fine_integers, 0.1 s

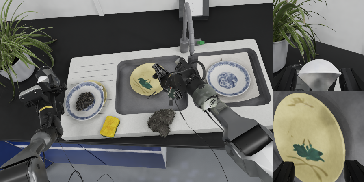R 485 52 79, 43 43 -80, -54 -59 -61, 49. L 428 480 199, 91 41 -4, 41 -91 10, 42. Camera 19 -8 855, 48 17 -86, 7 -98 -16
48497,5167,7856,-23475,9248,-3343,4925,42771,48028,19916,-20518,-5417,-20032,4233

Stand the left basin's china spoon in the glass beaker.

47431,4932,7738,-23733,9352,-2838,5000,42795,50332,20006,-19101,-4206,-20041,1960
